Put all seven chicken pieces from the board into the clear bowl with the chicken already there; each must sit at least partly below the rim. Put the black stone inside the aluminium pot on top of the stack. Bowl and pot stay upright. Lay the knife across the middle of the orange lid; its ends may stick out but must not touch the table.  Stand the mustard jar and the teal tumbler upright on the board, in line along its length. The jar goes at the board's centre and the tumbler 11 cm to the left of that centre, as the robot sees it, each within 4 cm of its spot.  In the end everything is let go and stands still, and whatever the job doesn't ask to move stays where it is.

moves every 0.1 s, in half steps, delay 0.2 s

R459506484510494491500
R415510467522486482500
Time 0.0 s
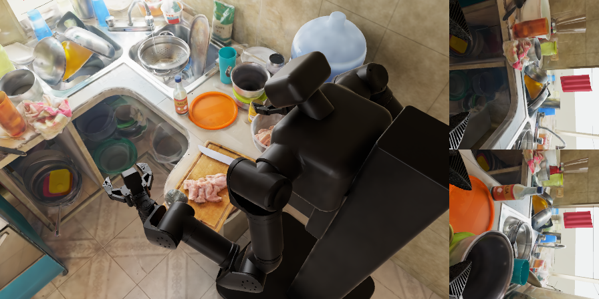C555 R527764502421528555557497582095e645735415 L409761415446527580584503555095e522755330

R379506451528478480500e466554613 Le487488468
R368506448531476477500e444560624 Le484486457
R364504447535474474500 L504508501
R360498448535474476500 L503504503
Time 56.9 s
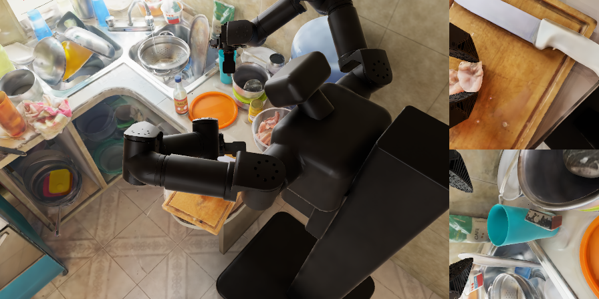C555 R502754562499573568400500498091e573659505 L488801424503600501504501400040e447684371

hold
hold
hold
hold
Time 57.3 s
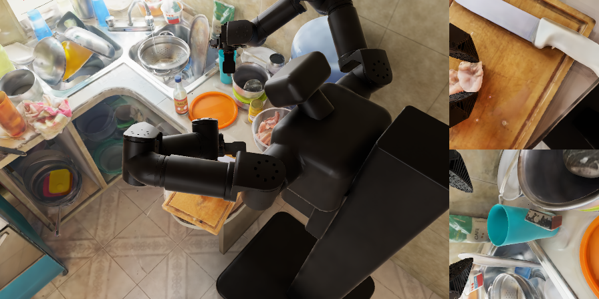C555 R502754562499573568400500498091e573659505 L488801424504600501503501400039e447684370

L498476501
L500452500
L516422514503492495490
L531406525503484489490
L554428546505472480490
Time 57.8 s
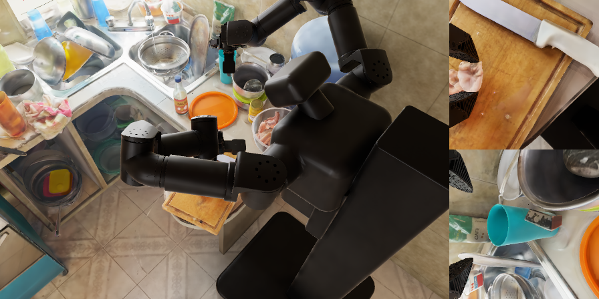C555 R502754562499573568400500498091e573659505 L488795423505600499506499400039e446682369

L573458557505460472490
L583476557506456467490e503582505
L586478558506456467490e508592506
L598478559503456466490
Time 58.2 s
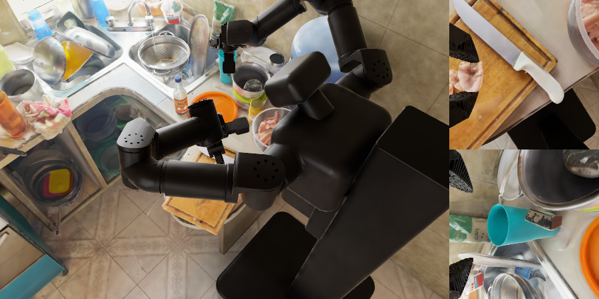C555 R502754562499573568400500498091e573659505 L499783430520598503529497404039e446685368

L606476565503458466490
L613474567502464470490
L615474567501470473490
L621472567501480479490
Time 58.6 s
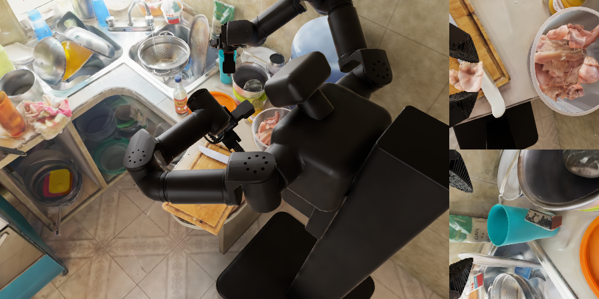C555 R502754562499573568400500498091e573659505 L518779441538592514557489418039e451704373

L618474564500486484490
L617482560500490484490e567534580
L607496554498490486490e555512568
L570530537496492493490
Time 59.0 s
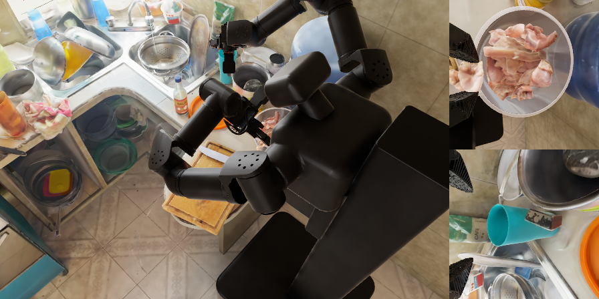C555 R502754562499573568400500498091e573659505 L542775454547586520566481427039e465720387

L553552519496496493490
L528556505497496495490
L520546499e493496496
L508526498e487486499
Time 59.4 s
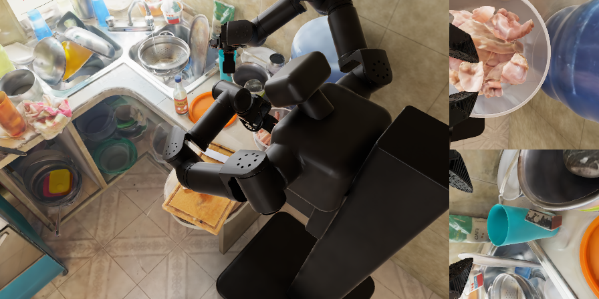C555 R502754562499573568400500498091e573659505 L554779462550584522568477431039e472724394

L495514497
hold
hold
hold
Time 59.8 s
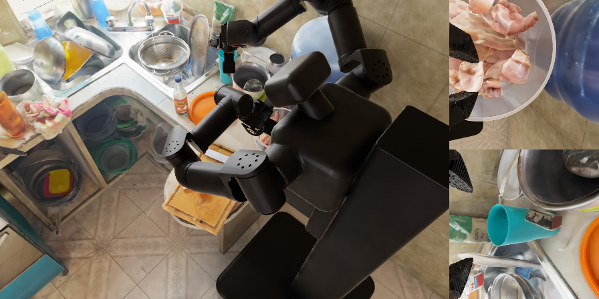C555 R502754562499573568400500498091e573659505 L557785462552583521568475432039e471723394

hold
L500500500500500500530
L500498500500500500530
L493476498500498500523
L486456493500498500509e474462503
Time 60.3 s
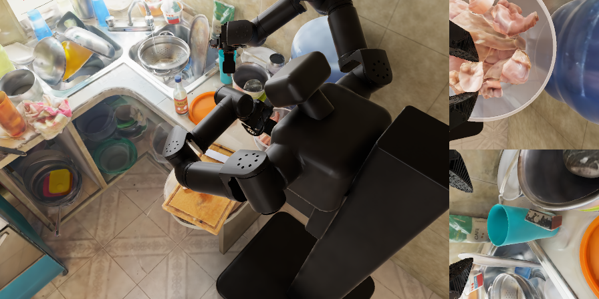C555 R502754562499573568400500498091e573659505 L557785462552583521569475432051e471723394

L455432487498490501500e456448489
L421428473494480508500
L397454461489464511500
L384486454485452512500
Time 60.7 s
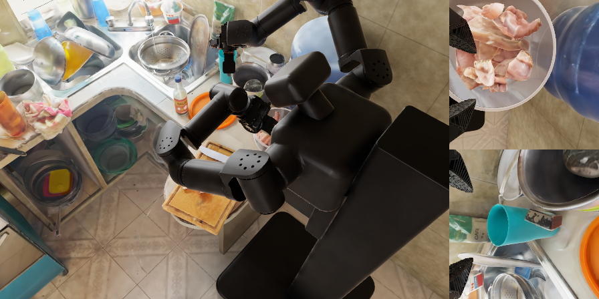C555 R502754562499573568400500498091e573659505 L551776457550584521572473436066e466717392

L379510443479448514500e441466410
L384516436477448514500e449466408
L383518434479448514500
L385522431478448512500
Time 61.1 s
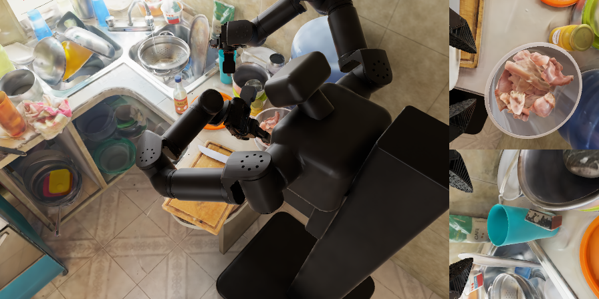C555 R502754562499573568400500498091e573659505 L528773448534591524591474469066e455711377

L388526430476450512500
L391528432476450512500
L395530431478448512500
L394532429478448512500
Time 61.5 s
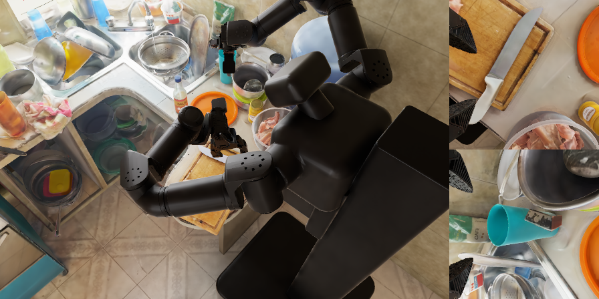C555 R502754562499573568400500498091e573659505 L504778434516597519598482510066e449706359

L407532431478452512500
L414530440480456509500
L448532460485468506500
L473534478491478504500
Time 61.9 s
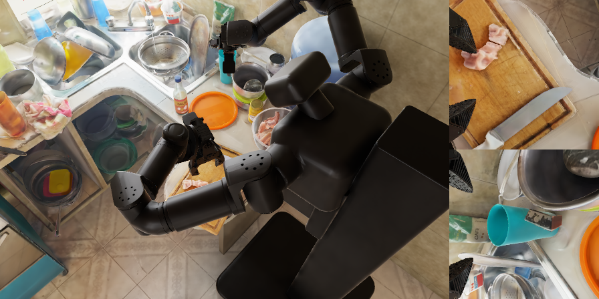C555 R502754562499573568400500498091e573659505 L482784421502600507588495547066e448704345

L497520490496492501500e499496502
L500506494e497490503
hold
hold
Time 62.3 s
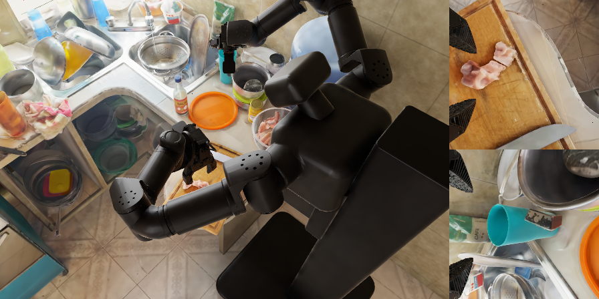C555 R502754562499573568400500498091e573659505 L477789417499600502581500558066e449704342

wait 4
L503520495500498500500
L505540488498496501500
L507548486
L504544493
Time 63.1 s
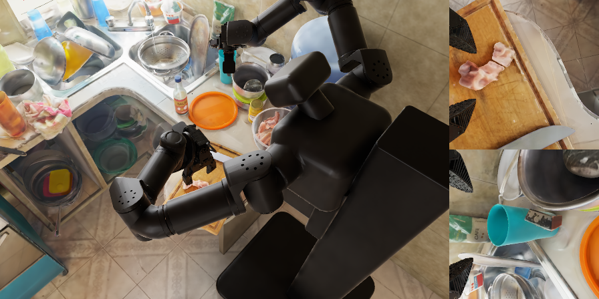C555 R502754562499573568400500498091e573659505 L477791417499600502581500559066e449704342

L502540499
L502538499
L502522499
L501508498e497494503
